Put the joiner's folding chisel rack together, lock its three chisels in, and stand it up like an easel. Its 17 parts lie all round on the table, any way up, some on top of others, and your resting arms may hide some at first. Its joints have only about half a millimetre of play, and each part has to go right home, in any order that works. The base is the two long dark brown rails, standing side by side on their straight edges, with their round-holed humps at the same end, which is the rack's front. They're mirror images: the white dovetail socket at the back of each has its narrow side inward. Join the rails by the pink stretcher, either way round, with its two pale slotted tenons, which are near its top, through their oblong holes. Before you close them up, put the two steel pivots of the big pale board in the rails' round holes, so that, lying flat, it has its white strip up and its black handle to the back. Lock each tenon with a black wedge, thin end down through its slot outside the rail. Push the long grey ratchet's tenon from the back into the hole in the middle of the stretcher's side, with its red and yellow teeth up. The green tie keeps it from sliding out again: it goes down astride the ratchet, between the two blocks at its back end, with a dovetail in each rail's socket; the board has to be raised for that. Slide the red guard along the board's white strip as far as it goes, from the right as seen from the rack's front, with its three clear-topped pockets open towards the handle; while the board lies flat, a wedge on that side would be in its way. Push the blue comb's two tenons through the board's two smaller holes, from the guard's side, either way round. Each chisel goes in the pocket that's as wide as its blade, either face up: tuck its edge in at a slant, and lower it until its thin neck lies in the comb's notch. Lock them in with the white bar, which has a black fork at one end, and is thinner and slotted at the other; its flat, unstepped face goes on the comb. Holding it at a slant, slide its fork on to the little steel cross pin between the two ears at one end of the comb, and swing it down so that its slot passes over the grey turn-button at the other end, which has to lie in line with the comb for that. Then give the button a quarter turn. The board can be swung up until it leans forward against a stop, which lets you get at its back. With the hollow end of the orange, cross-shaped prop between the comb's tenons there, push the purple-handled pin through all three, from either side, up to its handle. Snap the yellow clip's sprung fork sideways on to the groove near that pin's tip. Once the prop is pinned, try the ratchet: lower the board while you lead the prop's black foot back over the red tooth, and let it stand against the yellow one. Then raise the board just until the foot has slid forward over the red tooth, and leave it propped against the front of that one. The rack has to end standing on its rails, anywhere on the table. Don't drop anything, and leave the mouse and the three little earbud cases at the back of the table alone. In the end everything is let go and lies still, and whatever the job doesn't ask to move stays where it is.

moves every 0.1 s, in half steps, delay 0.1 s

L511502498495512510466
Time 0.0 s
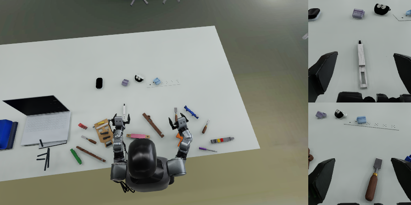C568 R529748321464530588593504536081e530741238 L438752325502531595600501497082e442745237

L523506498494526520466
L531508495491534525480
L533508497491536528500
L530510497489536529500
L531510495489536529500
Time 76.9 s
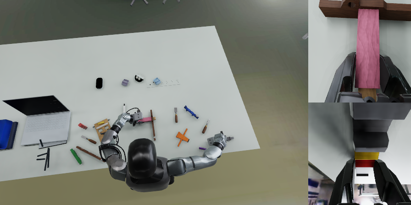C568 R617771281549587507485501599023e566705251 L474770317568572510514500401028e429718272

R508488500 L506512489
R508488500 L503512489
R508488500 L503512489
R508488500 L503512489
R504464499 L503512489
R501438499 L505512487
R476434501496502493490 L505512487
R454438516496502487490 L506512489
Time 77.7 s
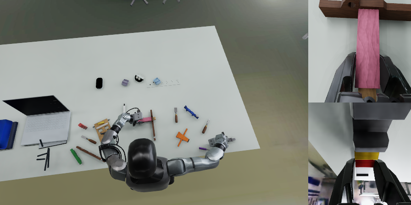C568 R617765278551586503486505599023e567701248 L474770317568572510514500401028e429718272

R429456523492500480490 L506512489
R419468524491500476490 L503512489
R433474519491500476490 L503512489
R440472515489496477490 L503512489
R439470514488492478490 L503512489
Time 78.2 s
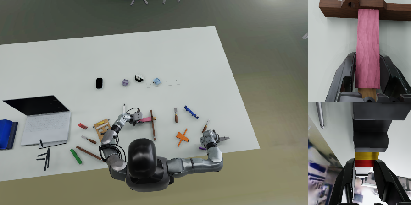C568 R601760280562578495488517598023e568694247 L474770317568572510514500401028e429718272

R430472513488488481490 L503512489
R427474513492482488490 L505512487
R427476516493476496490 L505512487
R429478518494474500490 L506512489
R427478522497472506490 L506512489
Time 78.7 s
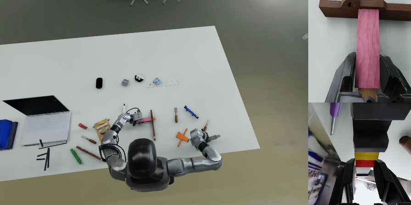C568 R585757281566575495479525594023e568696248 L474770317568572510514500401028e429718272

R424482519497470511490e497482517 L505512487
R437482518498472510490e497478517 L503512489
R435486512497474511490 L505512487
R429492506494472514490 L505512487
R436488514497474511490 L506512489
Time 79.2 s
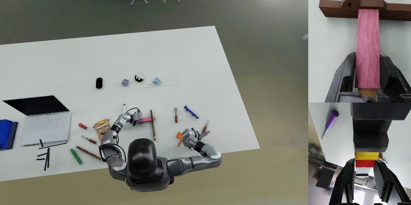C568 R568755284558581506456524587023e567694251 L474770317568572510514500401028e429718272

R434486515497472511490 L506512489
R429484518498470513490e494500522 L503512489
R436486514497472511490 L503512489
R436490508494474511490 L503510489
R433494502493472513490 L503512489
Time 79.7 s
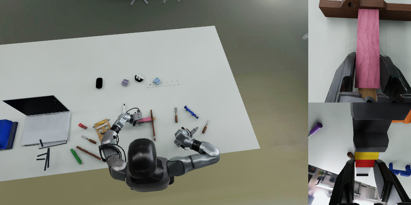C568 R552752288547587516437520575023e566695256 L474770317568572510514500401028e429718272

R438494504493474513490 L506512489
R436496499493474513490 L505512487
R430492508494472514490 L503512489
R438492507495476513490 L505512487
R438494504494474511490 L505512487
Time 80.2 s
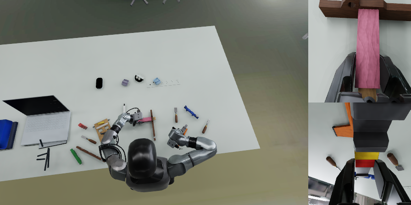C568 R536751289532593520422514560023e562696264 L474770317568572510514500401028e429718272

R430490508495472513490 L505512487
R436490508497474511490 L505512487
R436494508498474510490 L506512489
R432496512501472510490 L506512489
R436496514503474509490 L503512489
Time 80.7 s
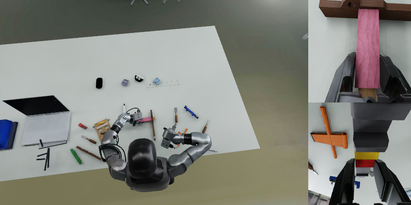C568 R522751290519596522411508545023e557697271 L474770317568572510514500401028e429718272

R436504511505474506490e459500541 L503512489
R432508509510472505490e449502545 L503512489
R438512507511474503490 L503512489
R442516508516476502490 L505512487
R435518512523472501490 L505512487
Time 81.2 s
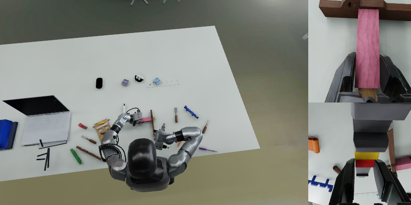C568 R506754289509596527403503523023e545701281 L474770317568572510514500401028e429718272

R444512514523476501490e441502531 L505512487
R446514515524476499490e435498528 L505512487
R437518512523474501490 L505512487
R442518508518476502490 L505512487
R449512515521480502490 L506512489
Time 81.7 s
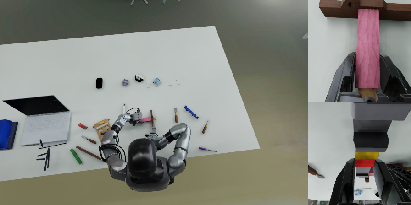C568 R492760288502592539400501502023e531704286 L474770317568572510514500401028e429718272

R450510517521480502490e439492511 L505512487
R449510515520480503490e435486509 L503512489
R461510514517486501490 L505512487
R478508509508494500490 L505512487
R484506515507496502490 L506512489
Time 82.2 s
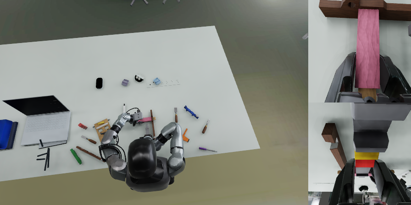C568 R483764289497588547401502490023e521705288 L474770317568572510514500401028e429718272

R487506518506496503490e480486502 L505512487
R487510515506494503490e474484502 L505512487
R490510512504496502490 L505512487
R490510512 L505512487
R488508514504498502490 L505512487
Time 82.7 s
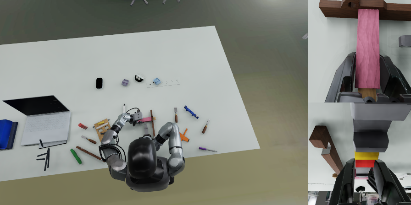C568 R482767290495587549401502488023e517704288 L474770317568572510514500401028e429718272

R487510512 L506512489
R490506510e483494499 L505512487
R491500508e484490501 L503512489
R494494508 L505512487
R493494507 L505512487
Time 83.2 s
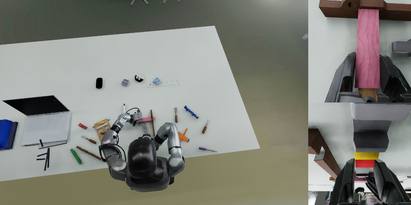C568 R482769291496587549401502488023e515705287 L474770317568572510514500401028e429718272

R491492508 L505512487
R491490508 L505512487
R491490508504498502490 L505512487
R491490508 L505512487
R491490508 L506512489
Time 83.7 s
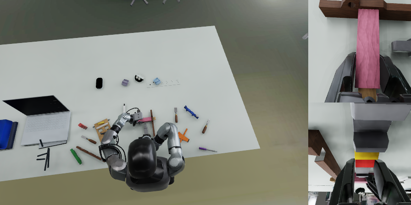C568 R481769291495587549401502487023e515705287 L474770317568572510514500401028e429718272

R491490508 L505512487
R491490508506498503490 L505512487
R491490508506496503490 L505512487
R490490510504496504490 L505512487
R490490507 L505512487
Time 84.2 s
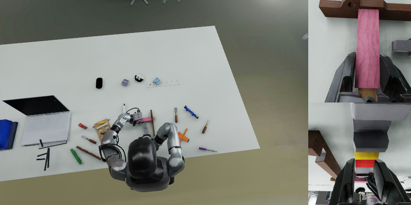C568 R482769291496587550401502488023e515705287 L474770317568572510514500401028e429718272

R488490508 L505512487
R488490508 L505512487
R488490508 L505512487
R488490508 L505512487
R488490508 L503506494497500500490
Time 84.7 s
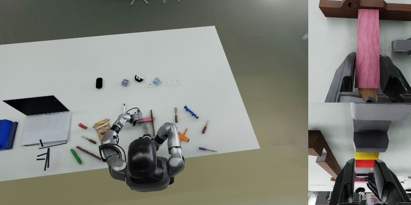C568 R482769291496587549401502488023e515705287 L474770317568572510514500401028e429718272

R488490508 L500500500500500500490
R490494512 L501502499500500500514
R488498517501500501490 L500502497500500500511
R490502518 L492500497499500501508
R494506517 L483498499
R495504513 L477496499
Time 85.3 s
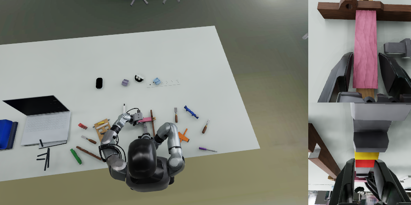C568 R481770293495586550401502487023e515704287 L474770317568572509513500401037e428718271

R497500506e493492501 L477494499
Re492492500 L483494499
L490494501501498499462
L497494503501498499462
L501494501500500497473
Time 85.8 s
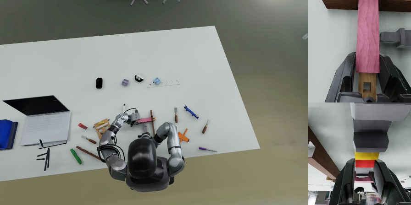C568 R480770294495586550401501487023e514703287 L470770316567573509514499401028e427718270

L501496504500500497473
L501496504500500497473
L501496504
L503494503
L501498501
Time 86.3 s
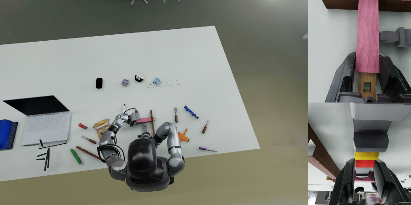C568 R480770294495586550401501487023e514703287 L470770316568573508513499401028e427718270

L499502499499498501490
L497506497
L496510496
L496508496
L496508496
L497506497
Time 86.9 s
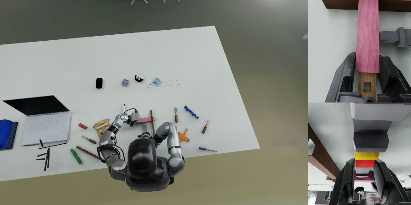C568 R480770294495586550401501487023e514703287 L470770316568573509513500401028e426718270

L497508497
L496508496
L499506496
L499506496
L496508496
L496508496
L497506497
L497508497
L496508496
L499506496
R503504497 L499506496
R506508495 L497508497
R506510495 L496508496
R504510496 L496508496
R500506497 L499506496
R500504500 L497506497
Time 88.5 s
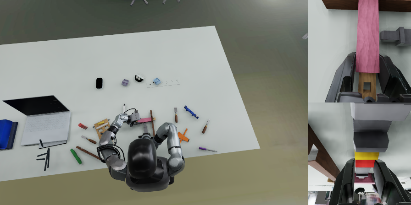C568 R481771293495586550401502487023e514704287 L470770316568573509513500401028e426718270

L497508497
L496508496
L497506497
L499506496
L497508497
L497508497
L496508496
L499506496
L499506496
L496508496
L496508496
R498500504 L496508496
R498500510 L497508497
R497500514 L497506497
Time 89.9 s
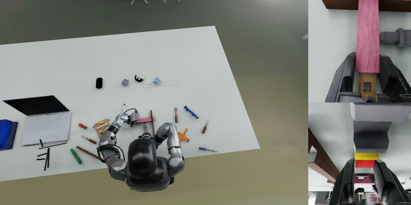C568 R481771293494586550401501487023e514704287 L470770316568573509513500401028e426718270

R497500517 L497506497
R498500518 L499506496
R499500520 L496508496
R496500525 L496508496
R499500528 L499506493
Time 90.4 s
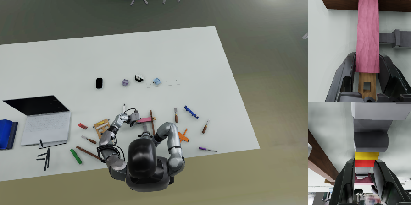C568 R480771295494587549401501485023e515703288 L470770317568573510514501401028e426718270

R499498531 L500506492493502501490
R501498530 L503508489493504501490
R500500500500500500490 L505506490
R500500500 L503506492
R502498493 L503506492
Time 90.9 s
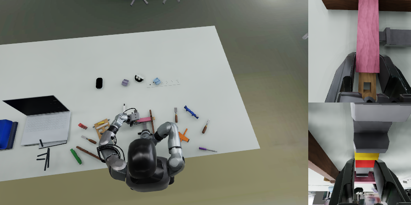C568 R479771298494586550401501486023e515703288 L469770317567573510515500401028e426718270

L503506492
R501500499e500500500 L503506492
R500500500e500500500 L503506492
Re500500500 L503506492
Re500500500 L503506492
L503506492
L504504493
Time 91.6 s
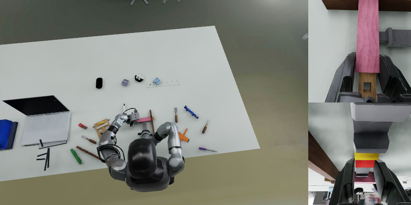C568 R480771298494586550401501486023e515703288 L469770317567573510515500401028e426718270

L503506492
L503506492
L504504493
L504504493
L503506492
L503506492
L504504493
L504504493
L503504492
L503506492
L504506493
R498500504 L504504493
R498500507 L503506492
R500500511 L503506492
R500500511 L503506492
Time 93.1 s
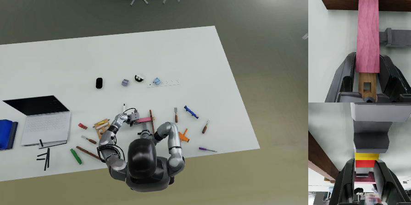C568 R479771299494587550401501486023e515703288 L469770317567573510515500401028e426718270

R498500513 L504504493
R498500513501498501490 L504504493
R500502514 L503506492
R500500514 L503506492
R501502513503500500490 L504504493
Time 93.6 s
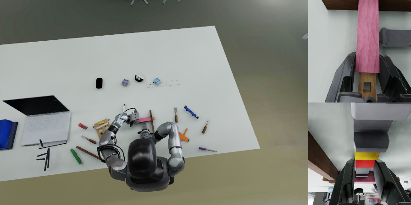C568 R479771301493587549401500485023e516702288 L469770317567573510515500401028e426718270

R500502511 L504504493
R501500510 L503506492
R501502507 L503506492
R501502504 L504504493
R501502504 L504504493
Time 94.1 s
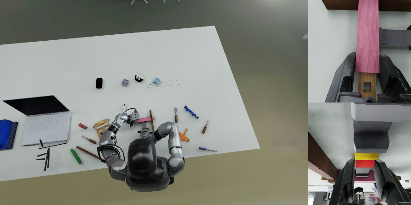C568 R479771302493586550401500486023e516702288 L469770317567573510515500401028e426718270

R501502504 L503506492
R501500504 L503506492
R501500504 L504504493
R501502504 L504504493
R501502504 L503506492
R501500504 L503506492
R501502504 L503506492
R501502504 L504504493
R501500504 L504504493
R501500504503500500514 L503506492
R501502504501500499514 L503506492
R501502504501500499512 L504504493
L503506492
L503506492
L504504493
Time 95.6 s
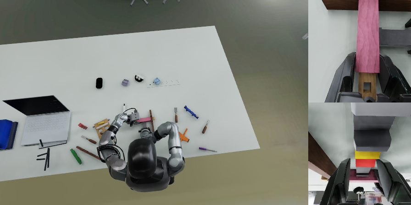C568 R479771303493586551401500486036e516701288 L469770317567573510515500401028e426718270

L503504492
R502482493 L503506492
R503462486 L504506493
R502446482 L502502496499500499490
R496440481498500504500 L500500500
R496460487 L501500499500500500514
R496478493 L500502497499500501514
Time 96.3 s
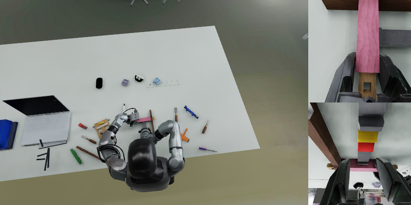C568 R480763300493586550401501485036e517697289 L469770317567573510514500401029e426718270

R496492498 L501502499499500501511
R496492504 L497502503
R496492504 L497502503
R496492504 L498502504
R497492506 L498502504
R496492504 L489478502
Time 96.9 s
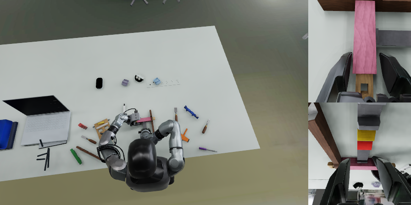C568 R480763299493587549401501485036e518696289 L470770316568573508513499401039e425717270

R496492504 L479454501
R496492504 L475436499
R496492504 L479424504506500497500
R496492504 L468442495504502504482
R497494503 L445464486502502514482
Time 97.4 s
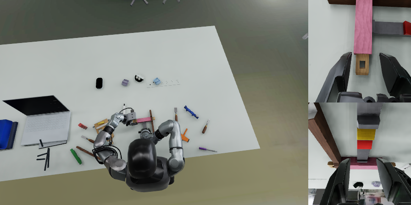C568 R479762299493587550401500486036e518696289 L461763314562578507515498401032e420712267

R499496501 L437480480502504520490
L436488478504506524500
L431490480502506526500
R500498503 L428490479502506526500
L451490489504504519500
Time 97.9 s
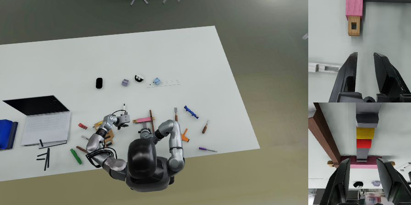C568 R479762299493586550401500486036e518696289 L445762307547588504513497401023e414706262

L454492489505504517500
L445492486504504521500
L424492481503504527500
L451492489504504519500
L449492490504504519500
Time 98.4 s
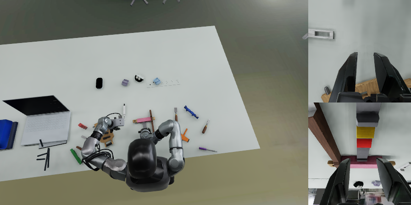C568 R479762300493586550401500486036e518696289 L431762301531595502512498401023e410702257

L441494484502504520500
L430494481504506524500
L449494487504506519500
L458494493504504516500
L461494493502504514500
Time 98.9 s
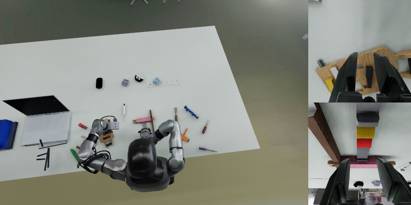C568 R479762300493586550401500486036e518696289 L419763297517599500510499400023e408699253

L461494493502502514500
L466494496502502511500
L473494498503502509500
L477494499504502507500
L477494499504500507500
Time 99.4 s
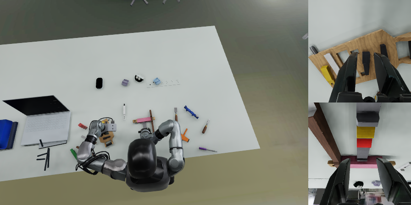C568 R479762300493586550401500486036e518696289 L413763294509600499508498400023e408698251

L479494501505500506500
L481494504504502504500
L481494504504502504500
L486494505
L493492507
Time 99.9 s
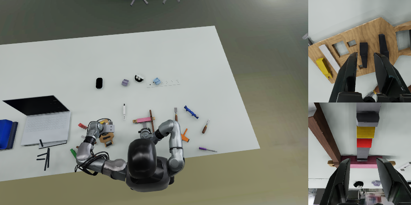C568 R479762300493586550401500486036e518696289 L410763293505600498507498400023e407697250

L496492507
L496492507
L497492508
L497492508
L497492508
L497494508
L497494508
L497494508
L498494507
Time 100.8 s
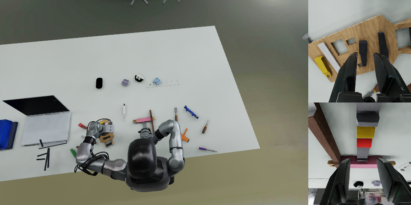C568 R479762300493586550401500486036e518696289 L409763292505600498507498400023e407697250

L498494507
L498494507
L498494507
L494504508504496502500
L493514510504494502500
L493520507504492502500
L494518505503494500500
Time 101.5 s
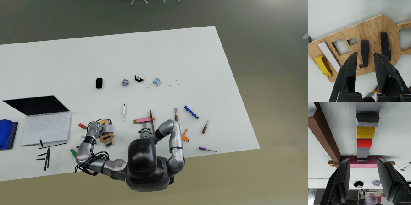C568 R479762300493586550401500486036e518696289 L408765293504600500510499400023e408698250

L496516504
L500514506
L501514504
L501508504
L501504504
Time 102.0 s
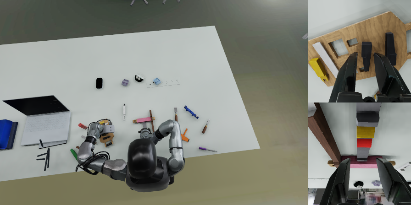C568 R479762300493586550401500486036e518696289 L408768293504600500511500401023e408700251

hold
hold
hold
L503500503501500499477
L501500501500500500477
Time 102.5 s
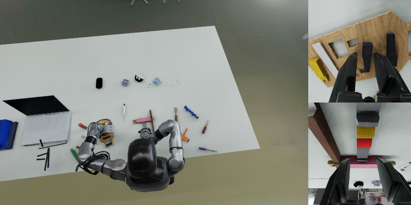C568 R479762300493586550401500486036e518696289 L408768293504600500511500401012e408700252

L501500501500500500488
L501500501500500500488
L501498501500500500488
L501496501
L501492501
L501492501
L501494501
L500496500
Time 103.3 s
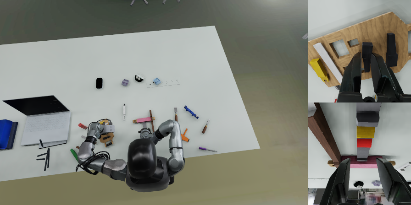C568 R479762300493586550401500486036e518696289 L408768294504600500511500401012e408700252

L499496501
L500496503
L500496503
L500496503
L500496503
L500496503
L500496503
L500496503
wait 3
R495484510494484503486 L504474502503500500490
R492470518489470505486 L506450503506502500490
